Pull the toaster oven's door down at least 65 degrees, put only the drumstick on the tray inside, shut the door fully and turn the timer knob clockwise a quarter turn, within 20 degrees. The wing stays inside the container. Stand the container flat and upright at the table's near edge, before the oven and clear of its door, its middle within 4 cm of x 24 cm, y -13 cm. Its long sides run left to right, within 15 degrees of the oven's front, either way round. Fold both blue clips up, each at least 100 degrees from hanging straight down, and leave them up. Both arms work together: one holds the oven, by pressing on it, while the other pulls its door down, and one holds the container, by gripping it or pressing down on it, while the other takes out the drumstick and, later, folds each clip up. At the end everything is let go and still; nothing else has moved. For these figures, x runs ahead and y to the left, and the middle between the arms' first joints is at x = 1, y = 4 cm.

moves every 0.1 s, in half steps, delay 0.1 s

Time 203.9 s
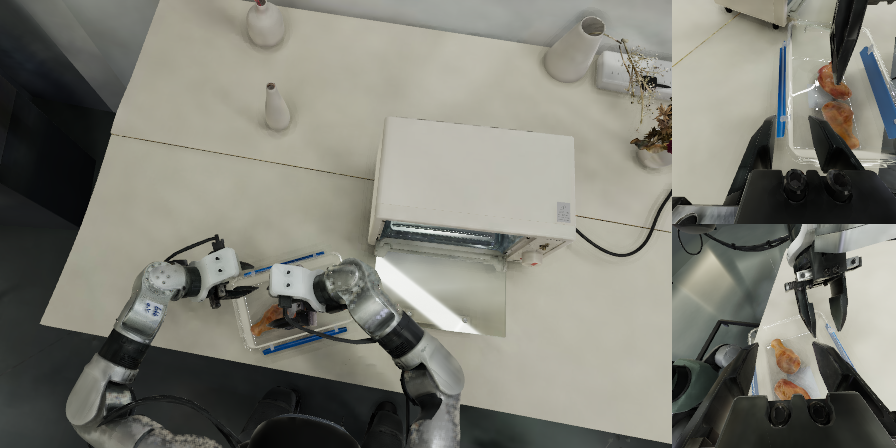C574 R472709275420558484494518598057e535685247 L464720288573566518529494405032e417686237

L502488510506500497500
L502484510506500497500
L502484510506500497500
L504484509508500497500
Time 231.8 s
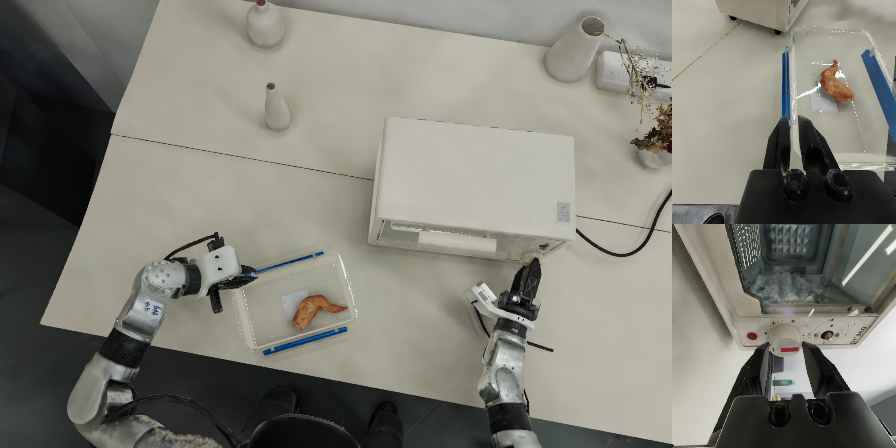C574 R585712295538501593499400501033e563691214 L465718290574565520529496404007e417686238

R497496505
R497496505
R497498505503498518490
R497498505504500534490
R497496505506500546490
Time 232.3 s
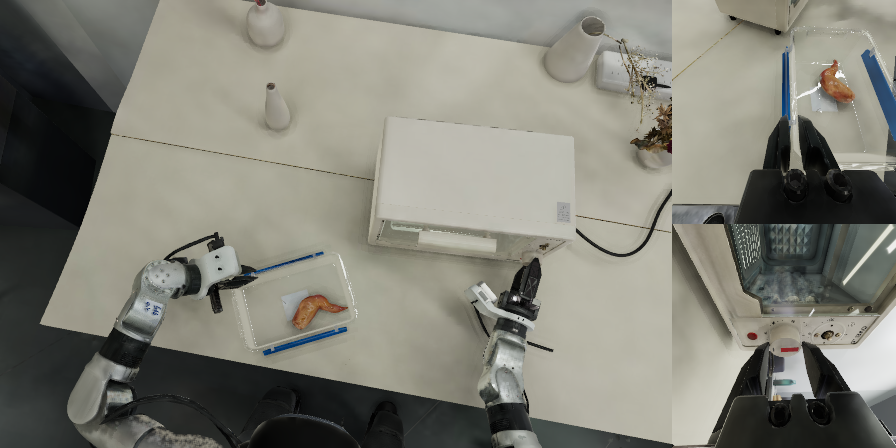C574 R585712295537503593505400501033e563691213 L465718290574565520529496404007e417686238

R497496505507500548490
R497496505507498550490
R497498505507498550490
R497498505507498550490
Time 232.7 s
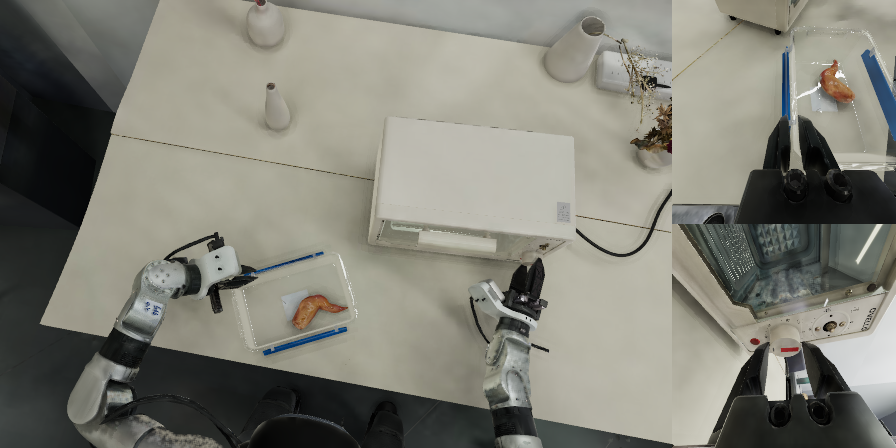C574 R585712295537509593528404498033e564690212 L465718290574565520529496404007e417686238

R497498505507500550490
R497498505505500550490
R497498505505500550490
R497498505507500550490
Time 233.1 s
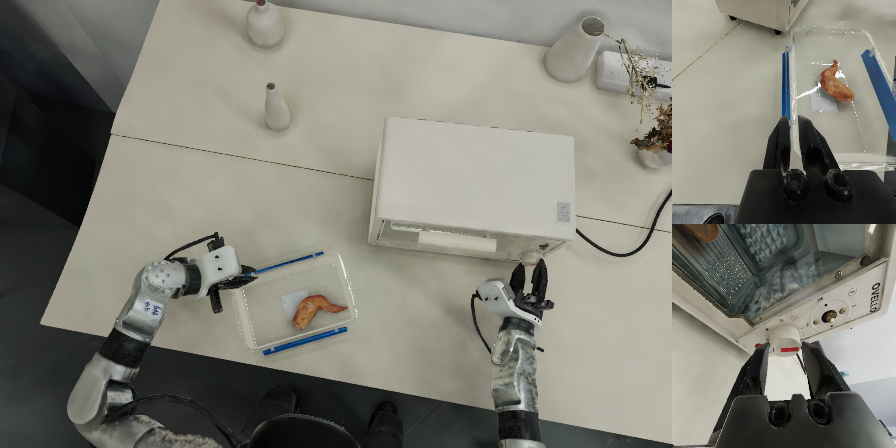C574 R585712295533515593552415495033e564690211 L465718290574565520529496404007e417686238

R497498505507500550490
R497498505507500550490
R497498505507500550490
R496498503507500552490
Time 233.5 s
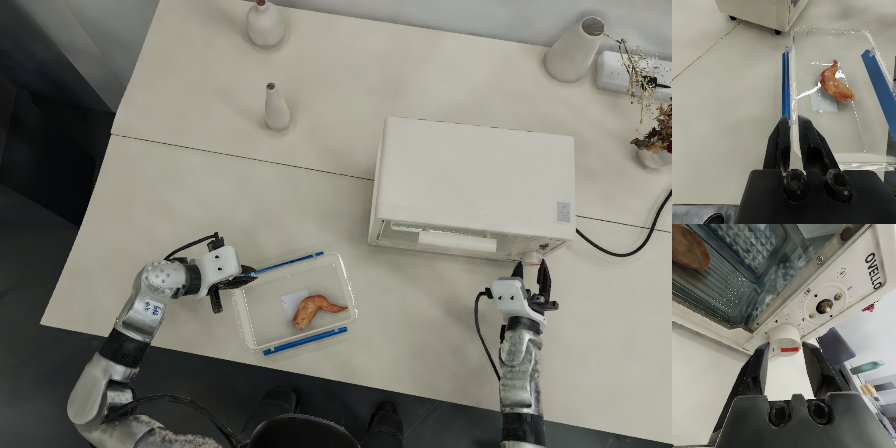C574 R585712296529521593573432493033e564691210 L465718290574565520529496404007e417686238

R496498503507500552490
R496498503507500550490
R496500503507500550490
R496500503505500550490
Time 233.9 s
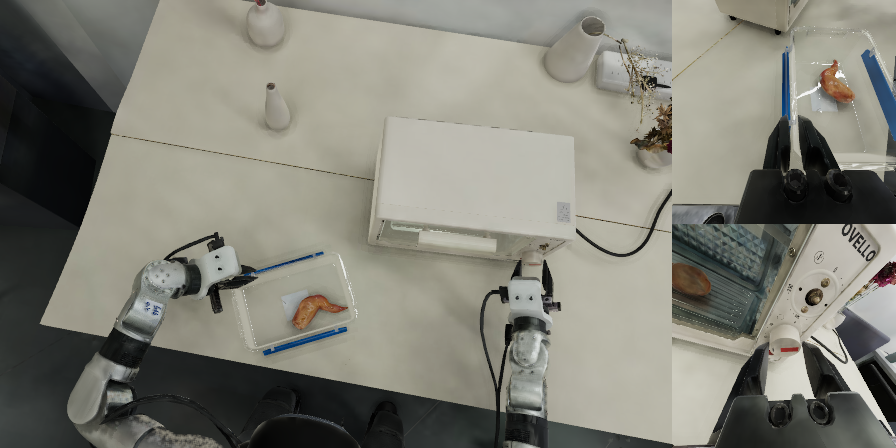C574 R585712296522525594589455491033e564692210 L465718290574565520529496404007e417686238

R494500503505500550490
R494500503505502550490
R496500503507502550490
R494500503507500548490
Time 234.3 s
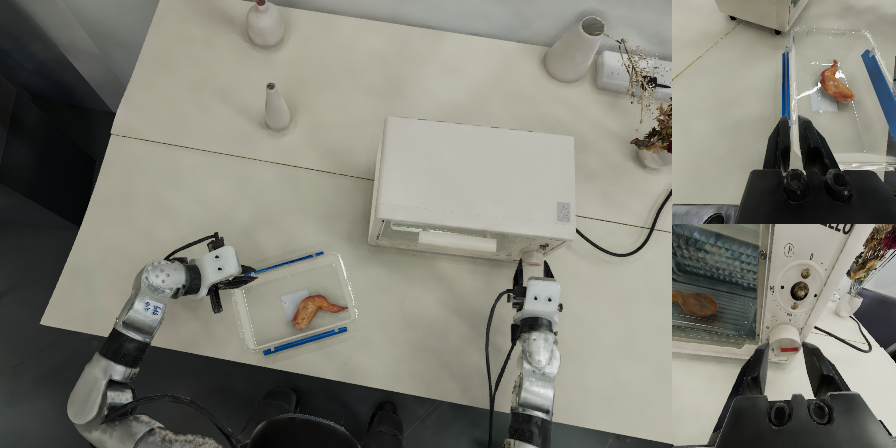C574 R585713296516528595597480490033e563692211 L465718290574565520529496404007e417686238

R494500503506500546490
R494500503504500532490
R494500503501500518490
R494500503501500508490
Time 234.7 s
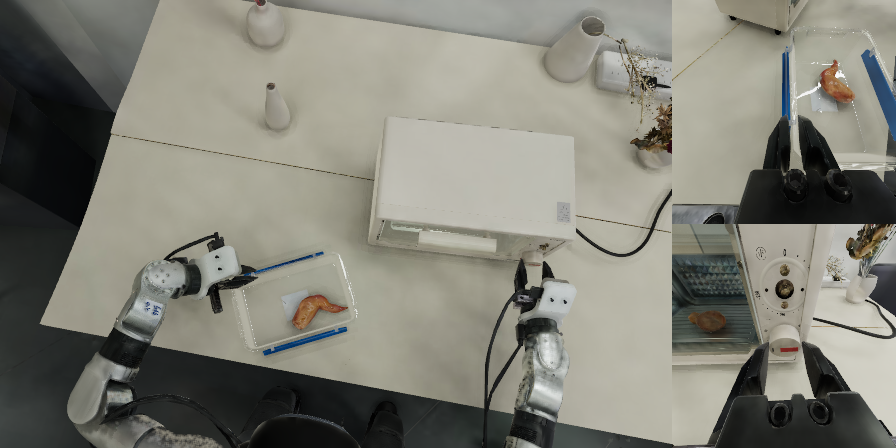C574 R585713296510528595599501489033e563693211 L465718290574565520529496404007e417686238

R494500503
R494500503
R494500503
R494500503
R494500503
R494500503
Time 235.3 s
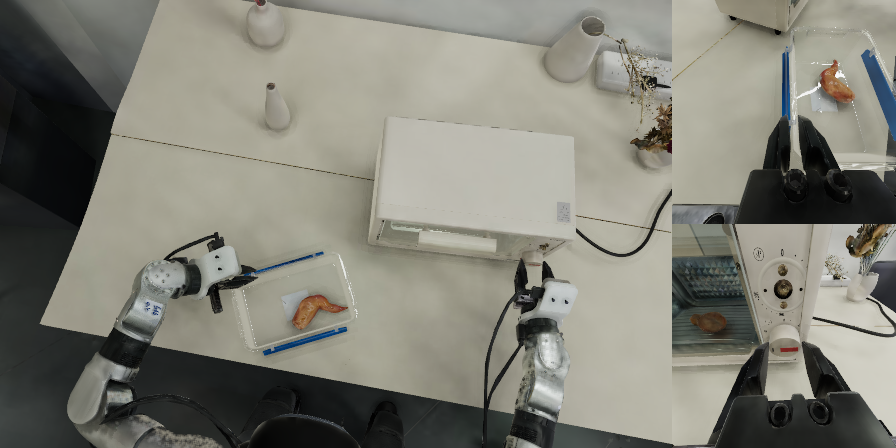C574 R585713296510528596599502489033e563693211 L465718290574565520529496404007e417686238

R494500503
R494500503
R496500503
R496500503
R496500503500500502523 L506500499500504500495
R496500503500500502523 L510500498500510500495
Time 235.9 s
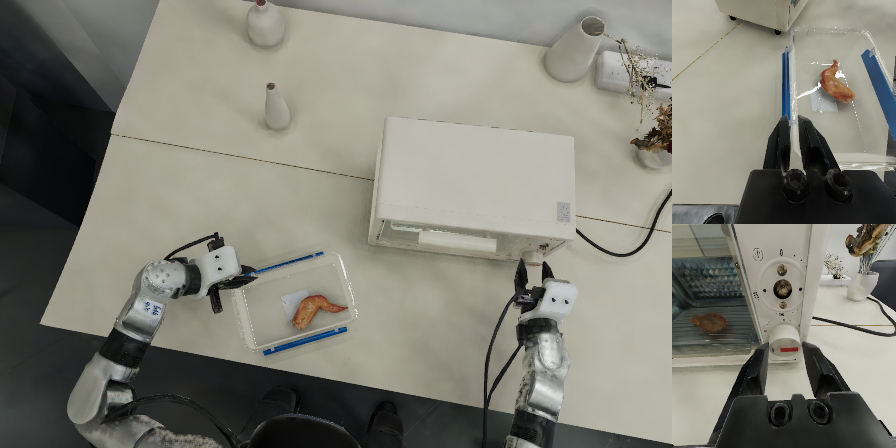C574 R585713296510528596599503489034e563693211 L465718290574565519529496404007e417686238

R494500479500500500520 L518502497500516500495
R500494453 L521504494500520500495
R487486441506490489500 L523504494500520500495
R478474445513480483500 L523504494498520500495
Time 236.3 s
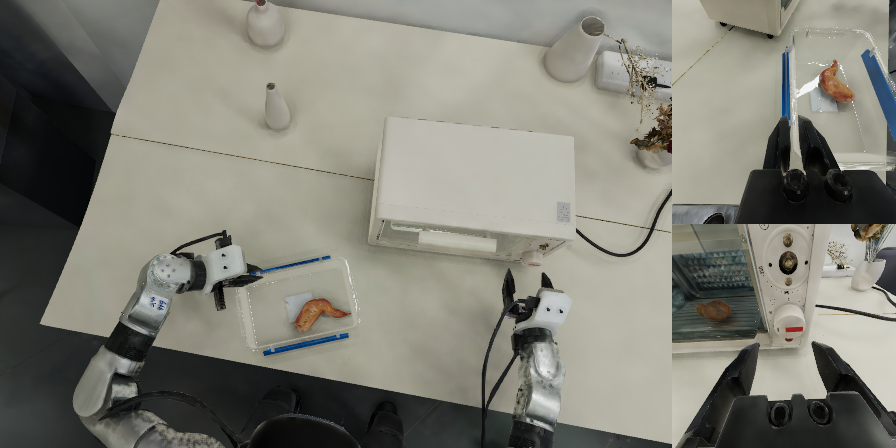C574 R583716290508531595599504490055e563693207 L468718290575565514520497402007e419687240

R471474463516472477500 L525504493498522500495
R469474477519468470500 L525504493498522500495
R472480489519466468500 L525504491498522500495
R471490487514464467500 L525504491498522500495
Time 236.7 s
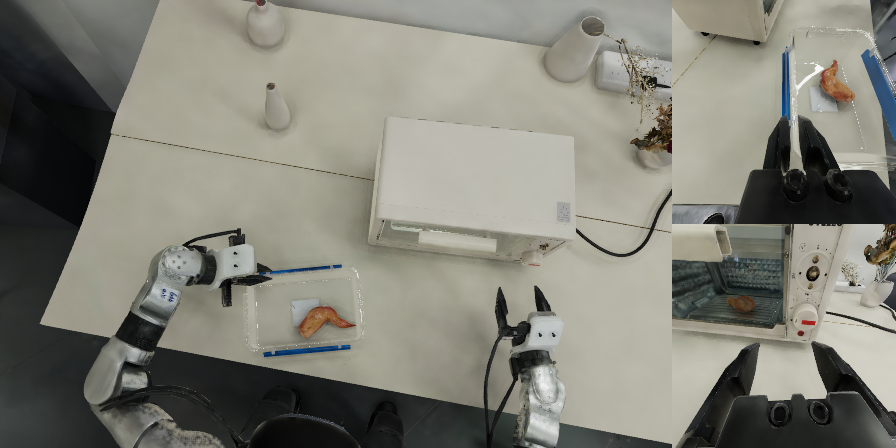C574 R577713284495522597600495507055e563693199 L472718289576564504508497400007e422687244

R471502485511466470500 L525504491500522500495
R469500487511466470500 L527504491500522500495
R469498487513466469500 L527502491500522500495
R469500485513464469500 L529502491500522500495
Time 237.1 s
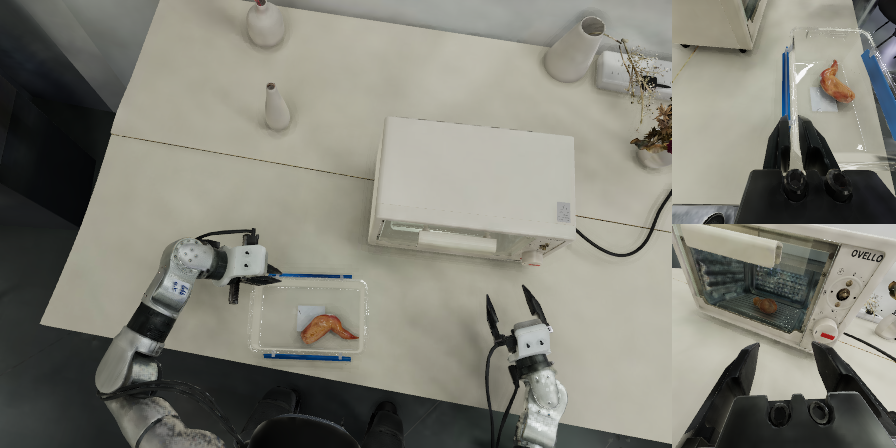C574 R571712283477516596594478526055e562694200 L476718288576564495496497400007e425688248

R467502486511464470500 L526504489498522500495
R467504486511466470500 L528502489498522500495
R465506486511466470500 L528502489498522500495
R465508484511466470500 L528502489500522500495
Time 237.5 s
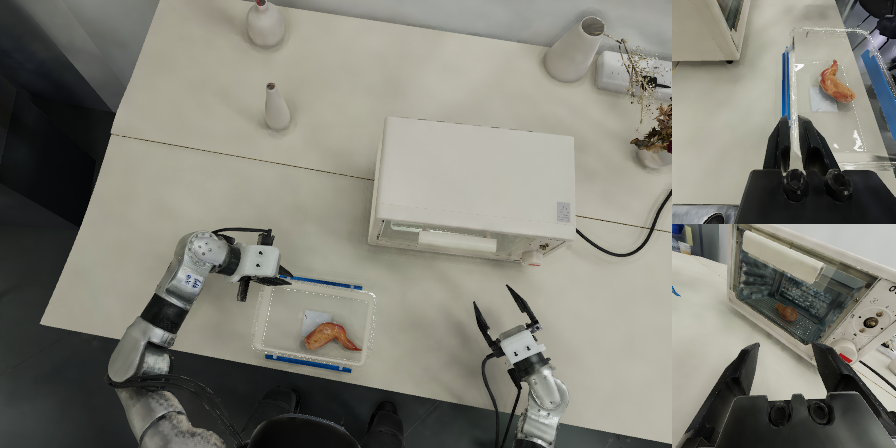C574 R565712281459514590582461543055e562695203 L481718287575564485483497401007e429688251

R463508484511464470500 L528502489500522500495e520490521
R463510484511464470500 L530502488500522500495e520486521
R461510487511466470500 L530502486498520500495
R461512485509466470500 L528504487498520498495
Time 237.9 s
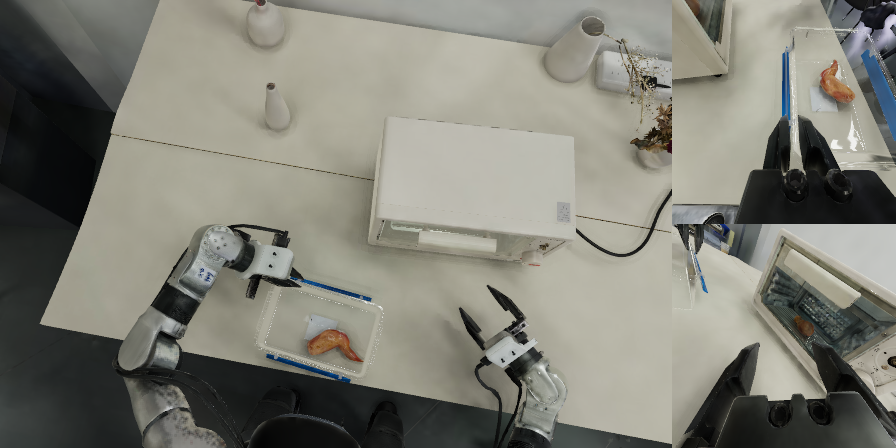C574 R558712280443515581564446555055e561696208 L485718285572565477472497404007e432687254

R457514485509464470500 L522502488498516498495
R455514486509464472500 L517502493500512500495
R453516488511464472500 L509500496500506502495
R453516488511466470500 L508500497
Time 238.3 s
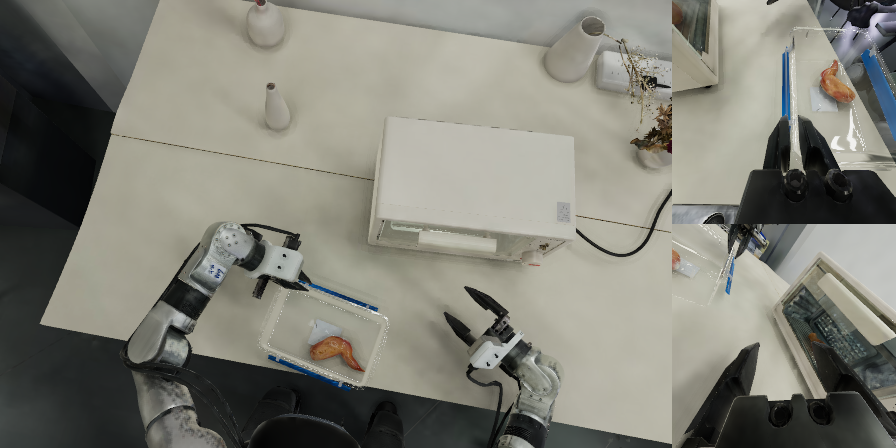C574 R550713279430519568542433562055e560696213 L488718284571564470464496407007e435687256

R449518489511466470500 L506500497e497484507
R447520487509464470500 L506500499e497482507
R445518490509462472500 L506500497
R446518492509464472500 L506502497
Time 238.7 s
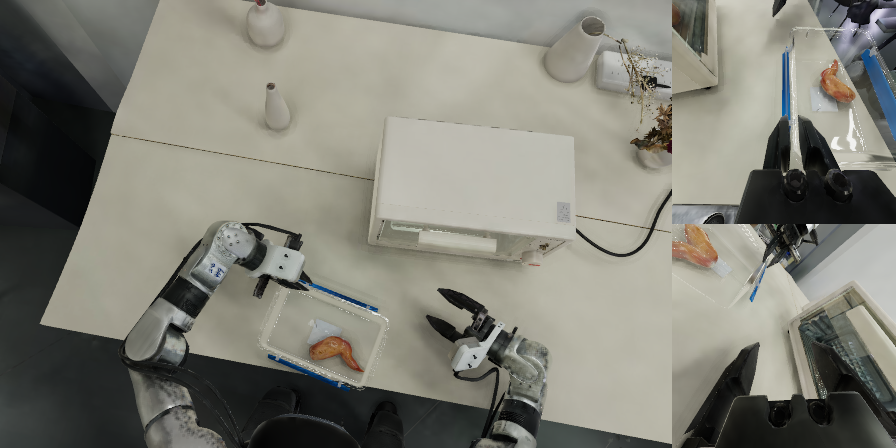C574 R539714278420528552514423562055e558696218 L488718284570565470463496407007e435685257

R447520489509464470500
R450518491509466472500
R464510492509474480500
R468510494507478484500
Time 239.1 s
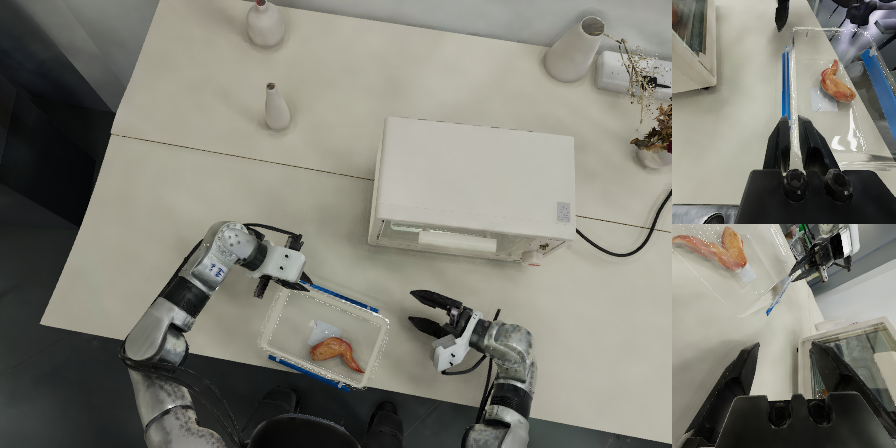C574 R531716277416537540493420559055e557695222 L488718284570565470463496407007e435685257

R472510493505480485500
R471510495505480485500 Le497486505
R477508494506484487500 Le497486505
R485504495504488491500
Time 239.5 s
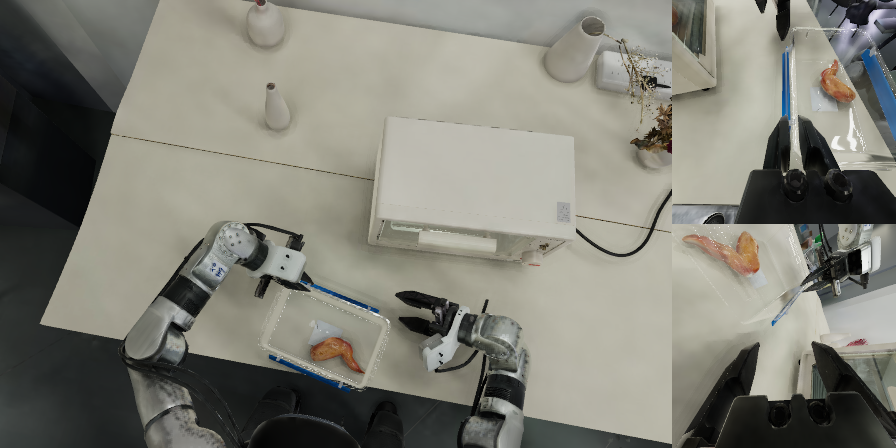C574 R526718277415542532480419555055e556695225 L489718284570565469463496407007e435684258

R487502496505490493500
R485502497505490493500
R483504497504488491500
R481504497504488491500
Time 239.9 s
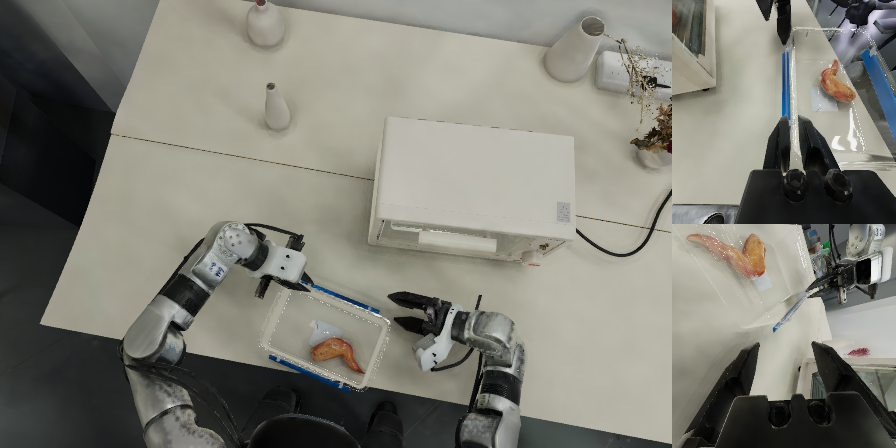C574 R523718276415545528473419552055e555695226 L489718283570565469463496407007e435683258

R486502499503490493500
R493502497501494496500
hold
hold
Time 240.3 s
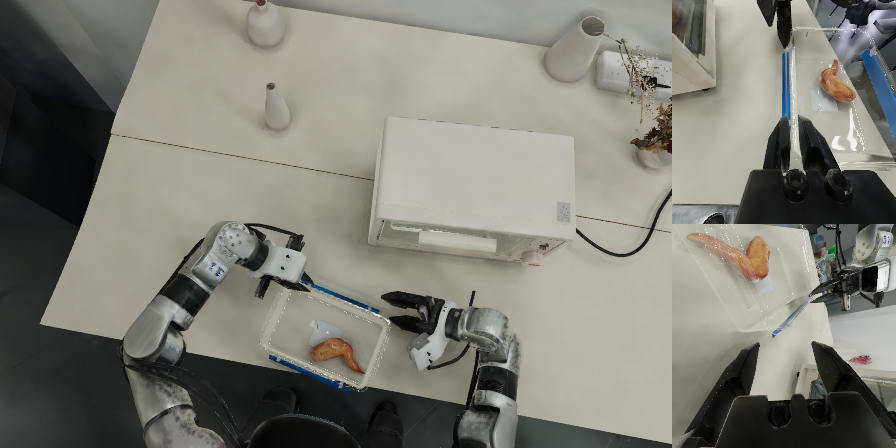C574 R522718277415547525470419550055e555695227 L489718283570565469463496407007e435683258

hold
hold
hold
hold
hold
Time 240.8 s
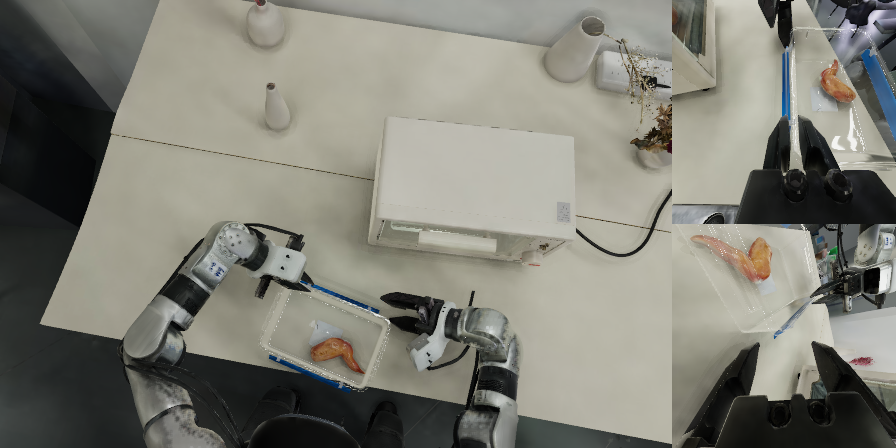C574 R522719276416548524469419550055e554695227 L489718283570565469463496407007e435683258

hold
R489506506502498500500
R480514514
R482516511
R485512509
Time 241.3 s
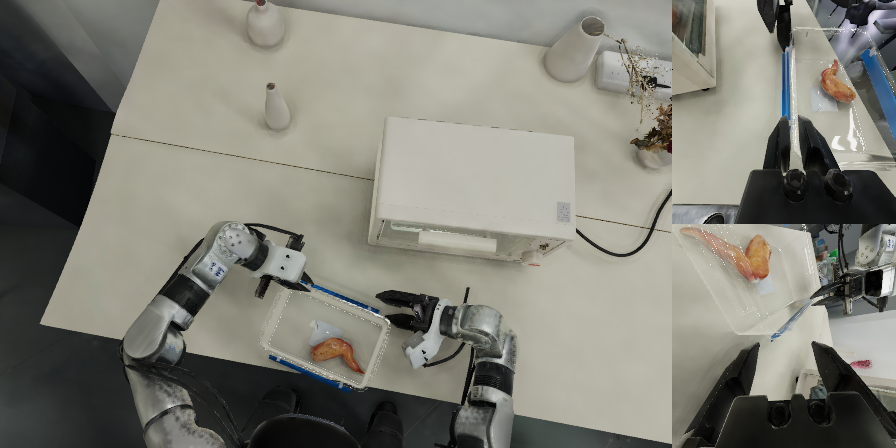C574 R519720278415547524468418548055e553695229 L489718283570565469463496407007e435683258

R483506507
R479504508
R483502507
R485504505
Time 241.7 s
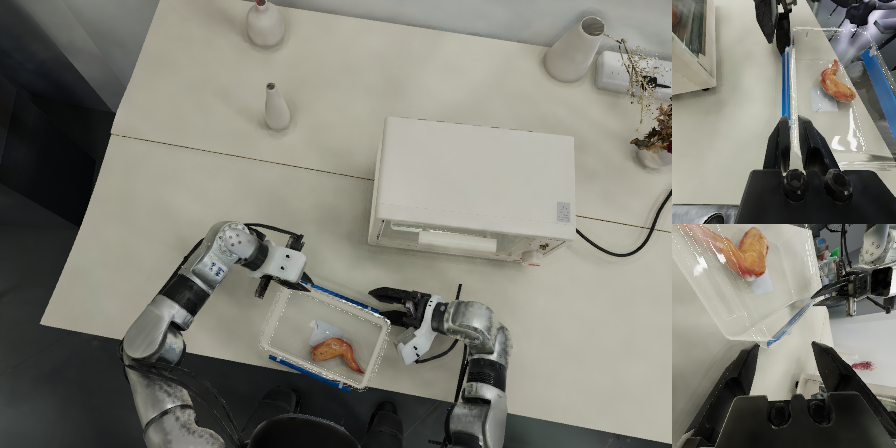C574 R516720279415548524467419548055e552696230 L489718283570565469463496407007e435683258

R483504505
R483502505
R485502505
R490502502
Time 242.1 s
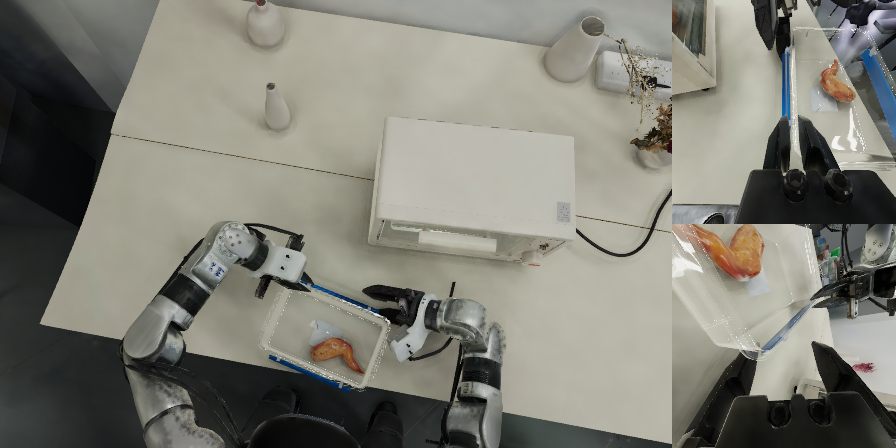C574 R514721280416548524467419548055e551697230 L489718283570565469463496407007e435683258

R494502501
hold
hold
R498494500
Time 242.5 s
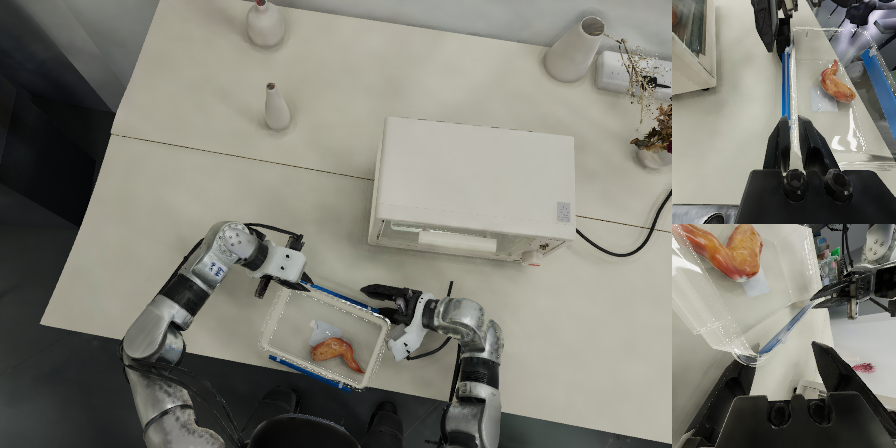C574 R513721280416548524467419548055e550697230 L489718284570565469463496407007e435683258

R498488502
R499484508
R502482514
R503482518
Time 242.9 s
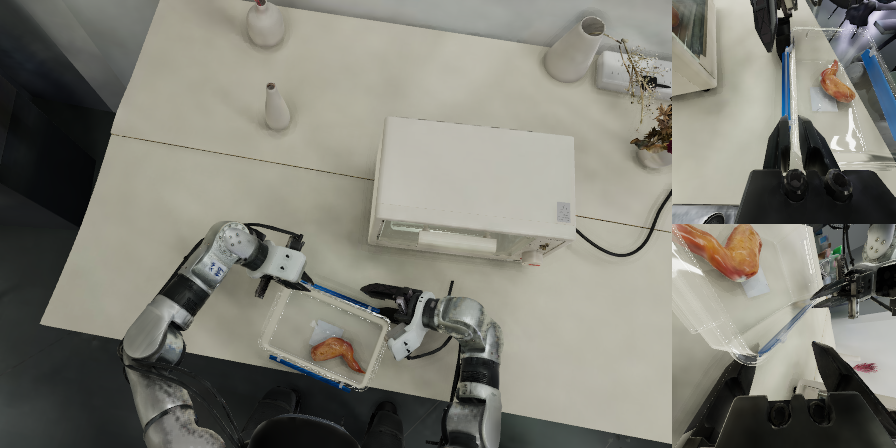C574 R514720281416550524466420549055e550696230 L489718284570564469463496407007e435683258

R503480518
R502482512
R501484508
R501478504
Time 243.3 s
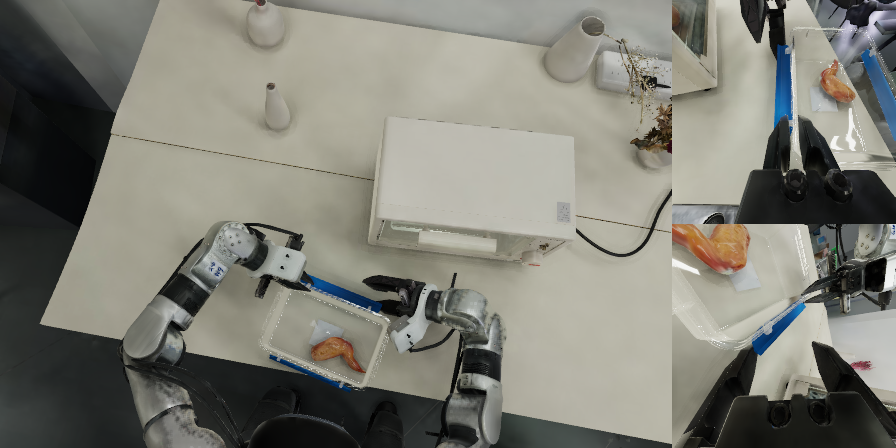C574 R514717283416548524467419548056e550694233 L489718284570564470463496407007e435683258

R501474504 Le498488502
R499470504 Le498488502
R499472504
R528482495
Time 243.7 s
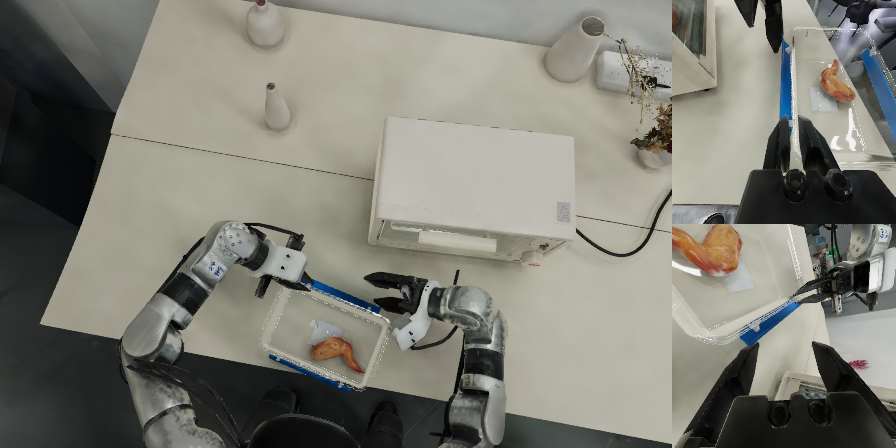C574 R515713284416548524468419549056e551693233 L489718284570565469463496407007e435682258

R554486486498500502500
R567492478487512506500
R564492472478524512500
R552490470472532515500
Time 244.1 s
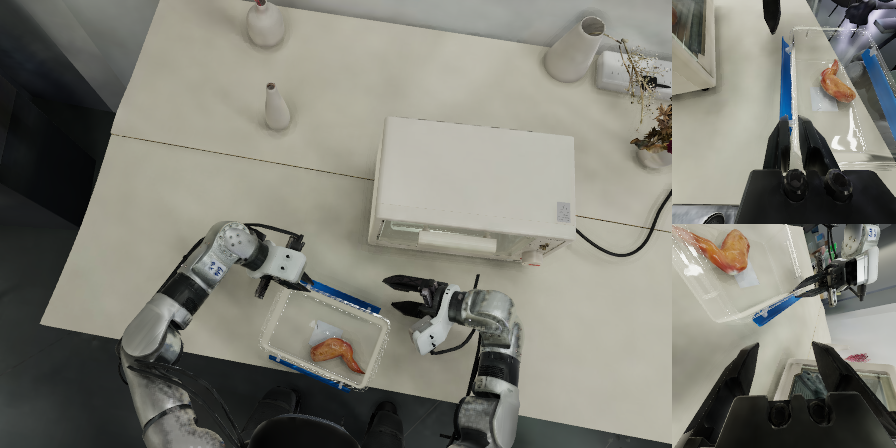C574 R524712281416548526471421554056e555691230 L489718283570565469463496407007e435681258

R540486472473532517500
R535480477473534517500e540482438
R537478481473536517500e536474441
R537482479471536518500
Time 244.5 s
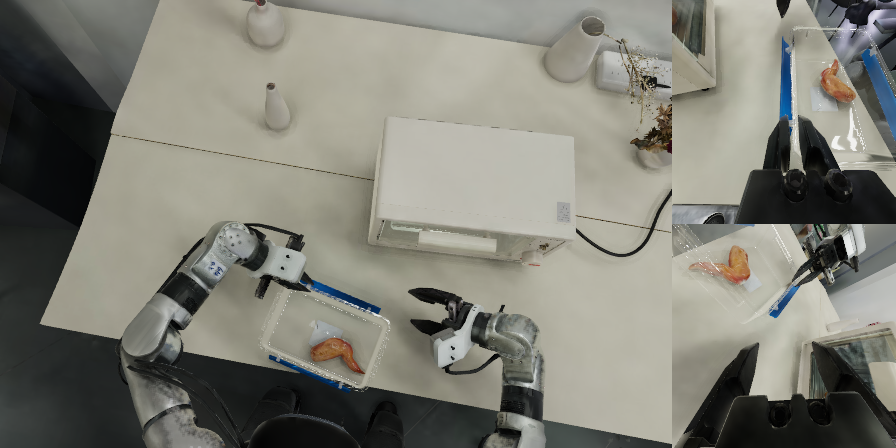C574 R532711276419548534489431571056e562690219 L489718283570565469463496407007e435681258

R532488476469534520500
R537486477471536518500 Le498488502
R541484478473536517500 Le498488502
R541484478473536517500
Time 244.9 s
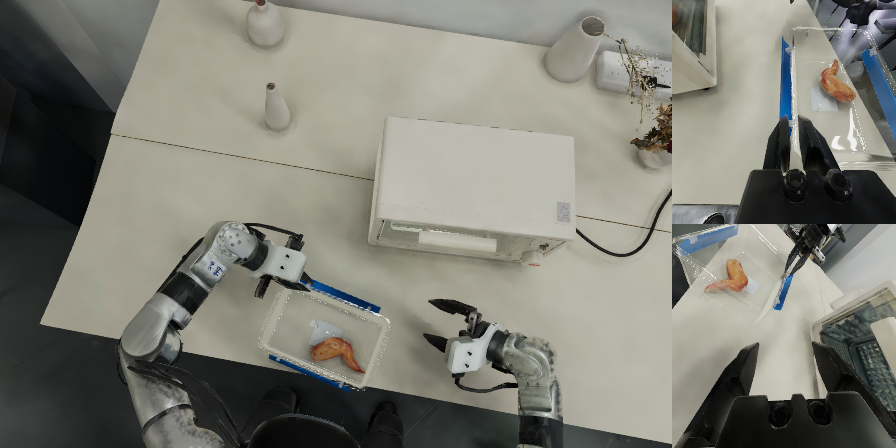C574 R539711271423549541510446584056e567685209 L489718284570565470463496407007e434681258

R541484478471536519500
R540486474471534519500
R540488474471534519500
R540490472471532519500
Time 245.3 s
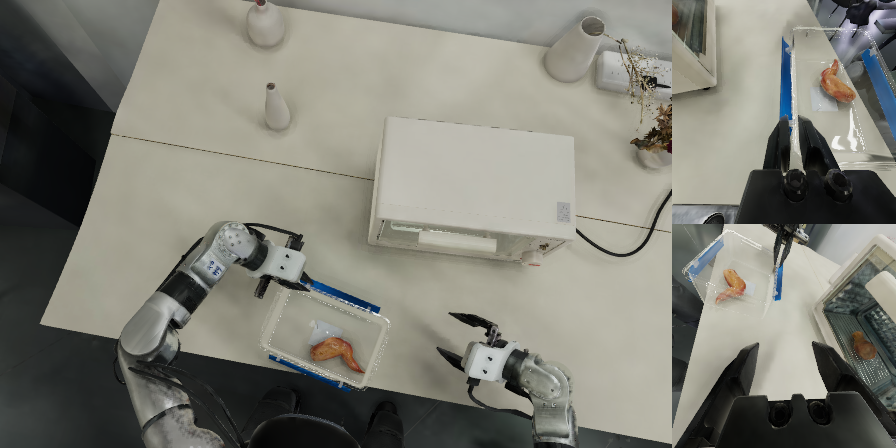C574 R546711265427550546532465588056e569678201 L489718284570565470463496407007e434680259

R540490472471532521500
R538492473471532521500 L515498495500498500495
R537492471471530521500 L531500492500496500495
R537494469472530523500 L551500489500492500495
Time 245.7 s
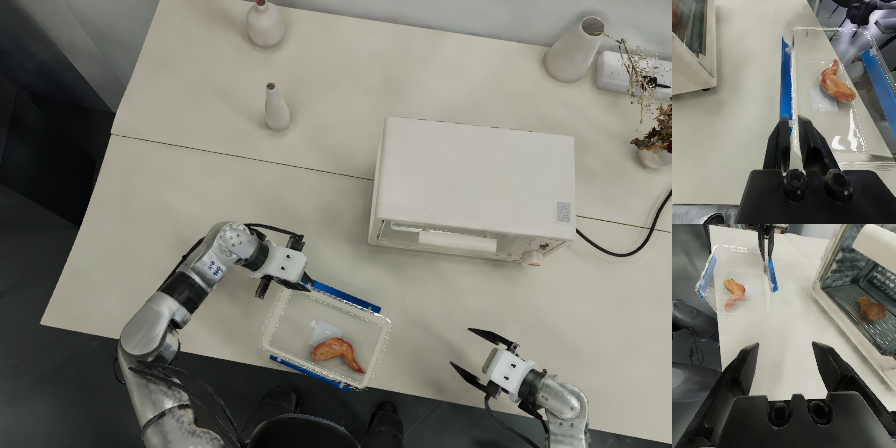C574 R552711259430551550551488585056e569672196 L490718283570565470464496407007e435680259

R537496467470528524500 L561500487500490500495
R539498467470528524500 L565500486500490500495
R539500467470528524500 L565500486498488500495
R538504465470528524500 L565500486498488500495
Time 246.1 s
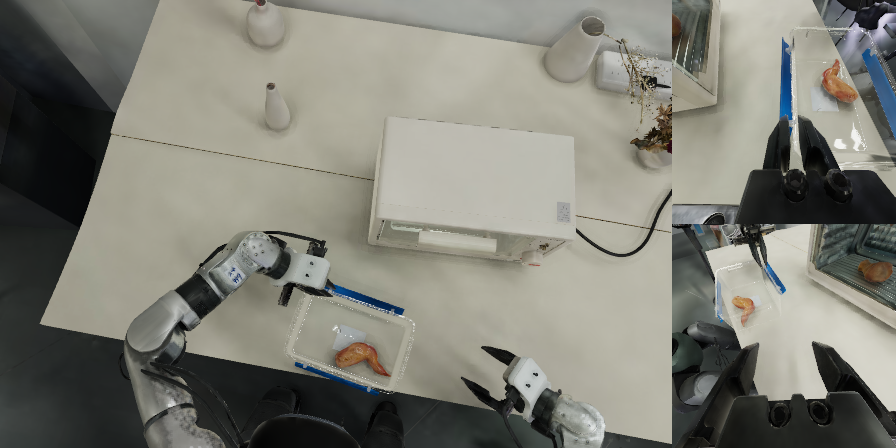C574 R557712252430550550563512576056e569668194 L500718281572565474469497405007e437680260

R540504462470528524500 L565500486500488500495
R536506463468528524500 L566500484500488500495
R530508464466526524500 L564500484500488502495
R519510468464524525500 L565500486500488502495
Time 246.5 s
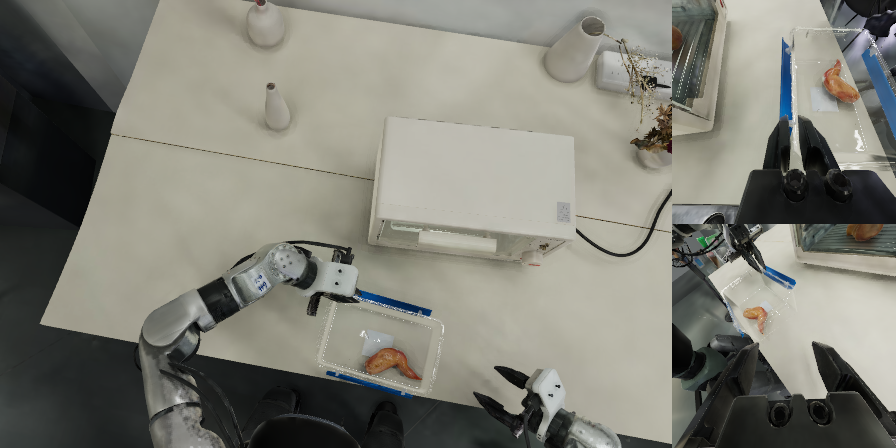C574 R561714246430549552570536562056e569666192 L511718279574564479475497403007e442681262

R512514467462522525500 L563500487500488502495
R508512474473516517500 L539500493500492502495
R502512479474514515500 L533500494500494502495
R499510482476512514500 L534500496500492502495
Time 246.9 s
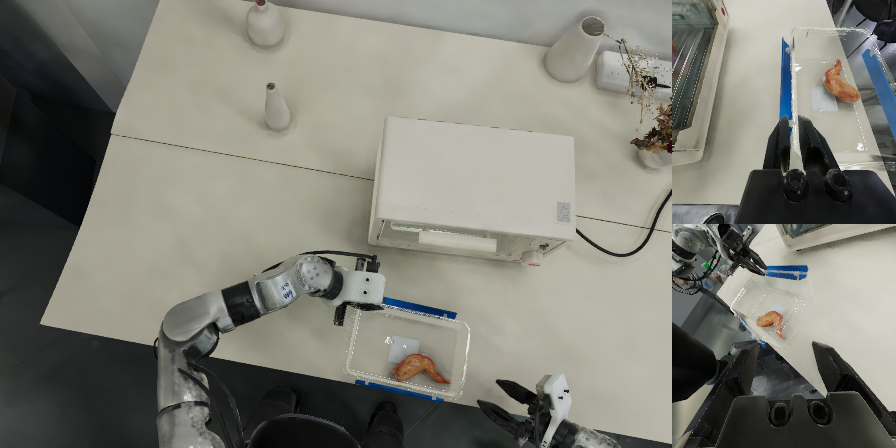C574 R562715242428548550569555547056e569665193 L521719276574565483480496402007e448682263

R496514480474510515500 L538500495502492502495
R499510486481508509500 L524500498500494500495
R495510485480508512500 L518500501500494500495
R493512483476510514500 L518500501
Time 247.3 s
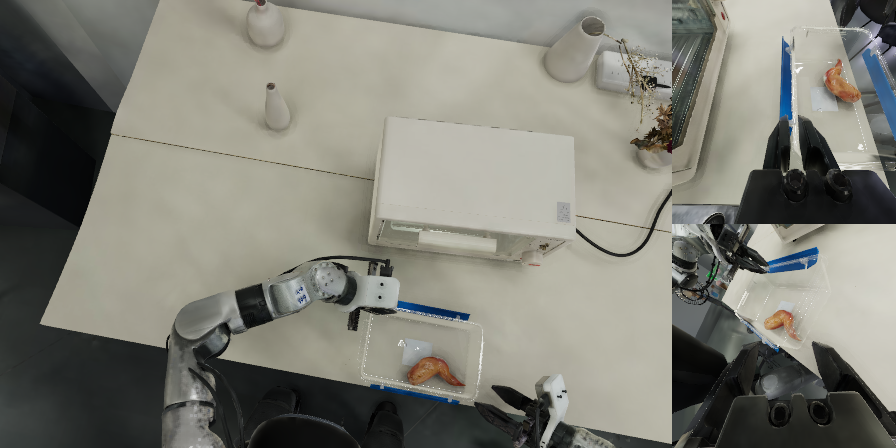C574 R561717240427548548567564537056e569665193 L526719275574565485483496401007e452683263

R493512483476510514500 L520500498
R495512483480508512500 L516500497502496502495
R497512482479508510500 L508500499
R495512485480508512500
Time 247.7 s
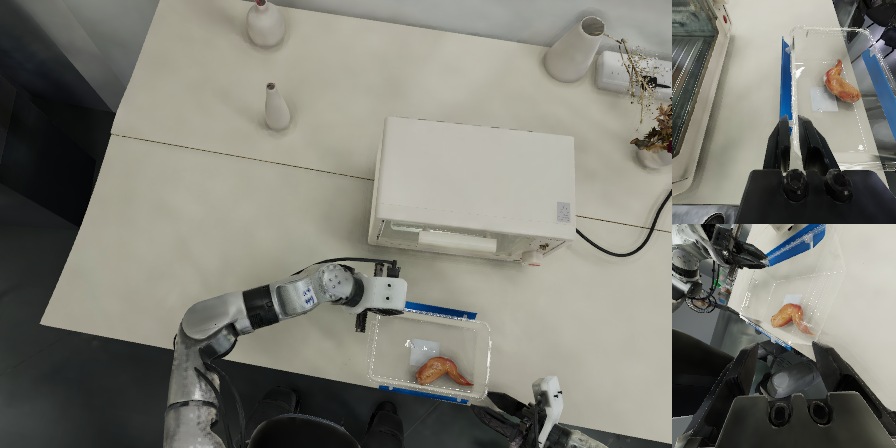C574 R559718238425547546563573527056e569665194 L529719275575565486485496401007e454683264

R495512483478510512500
R498510486481508509500
R502508487489506504500
R505506493494504501500
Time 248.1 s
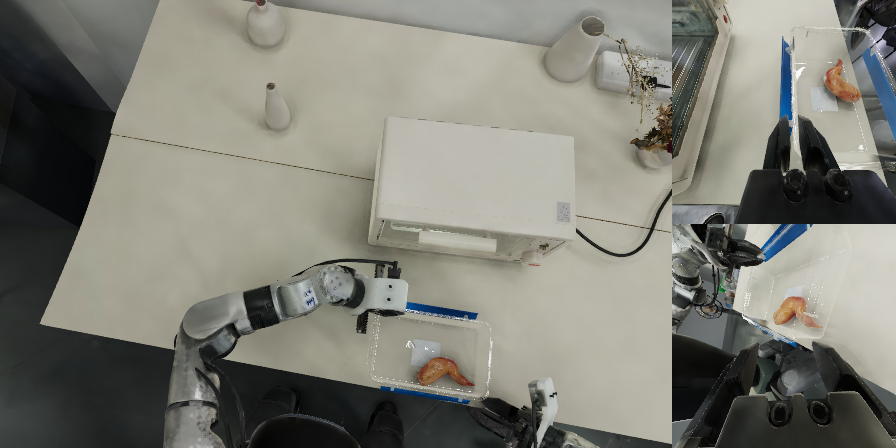C574 R557719237423546544558579519056e569666194 L529719275575565487486497401007e454683264

R505504493
R507504493
R507504493
R507504493
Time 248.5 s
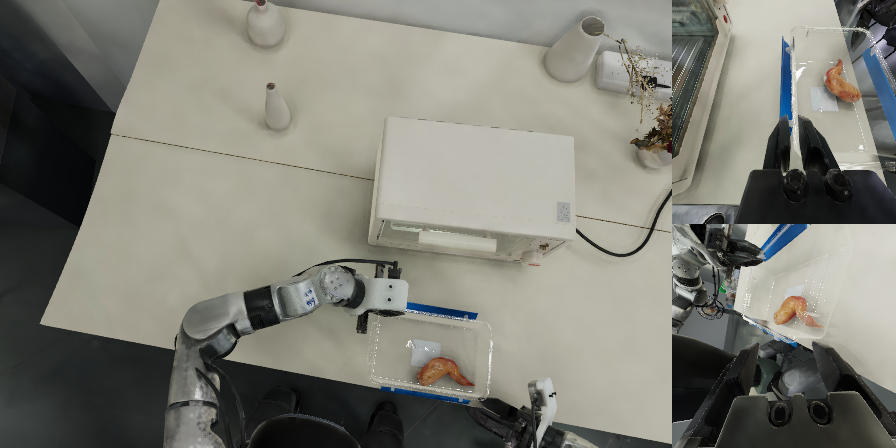C574 R557719237423546544558580518056e569666194 L529718274575565487486497401007e454683264

R505504493
R505504493
R507504493
R507504495
R507504495
R507504493
R507504493
R507504493
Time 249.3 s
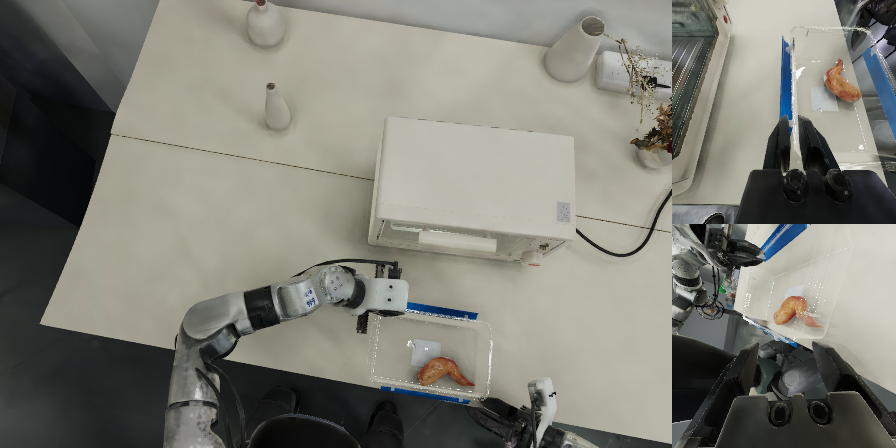C574 R557719237423546544558580518056e569666194 L530718275575565487486497401007e454683263

R495510497
R486516502496500499500
R488516502
R487512498
R488510492
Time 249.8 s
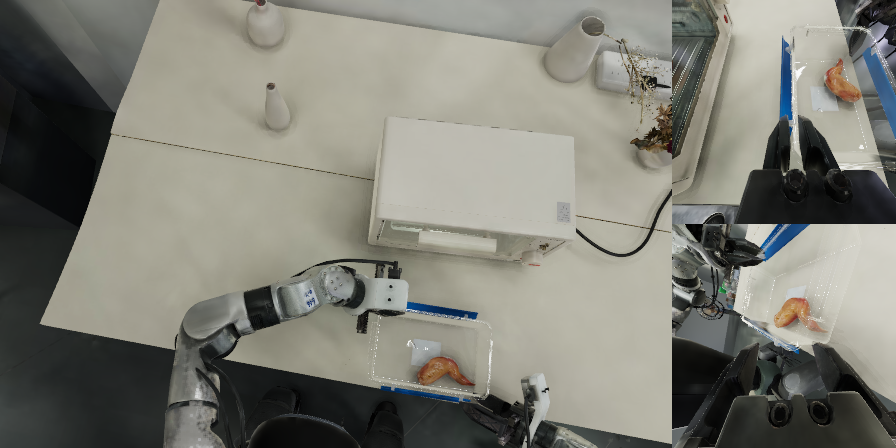C574 R554721238423546544558580518056e569667194 L529719275574566487486497401007e454683264

R487506496
R491498504
R492500503
R492500501
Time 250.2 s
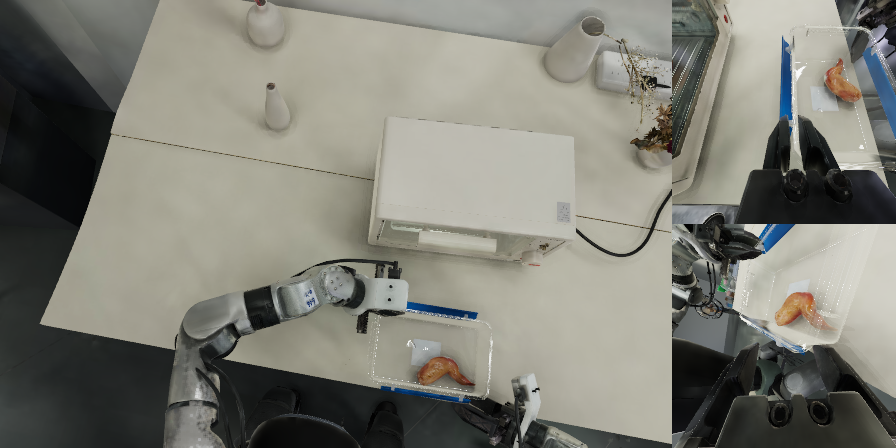C574 R551722238422547543558580517056e569667194 L529719275574566487486497401007e454683264

R490500502
R494500499
hold
R504500499
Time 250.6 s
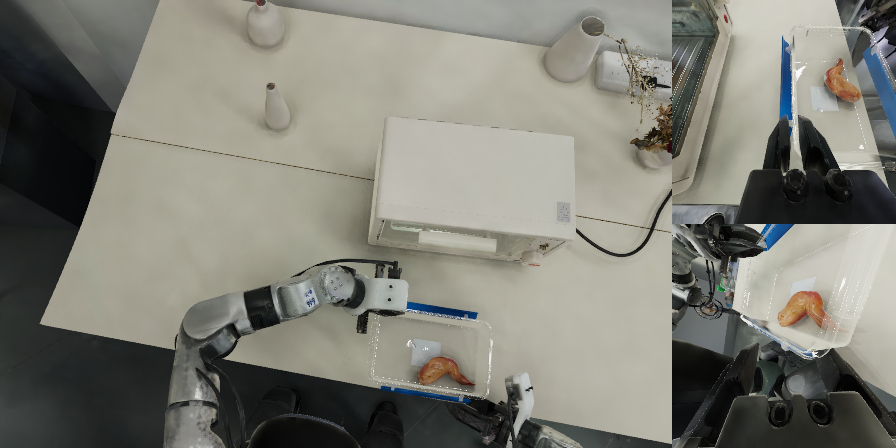C574 R549722238423547542558580517056e569666194 L529719275574566488486497401007e454683263

R506500499
R506500499
R506500499
R506500499
